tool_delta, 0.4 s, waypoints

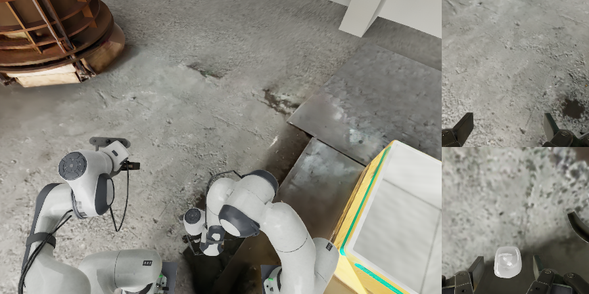R -100 1333 328, 0 100 0, 92 0 40, 66. L -358 818 472, -1 86 51, 100 2 -2, 87. Camera 1353, 2 82 57, 100 -2 0

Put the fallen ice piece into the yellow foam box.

R500499503500499501499 L500500500
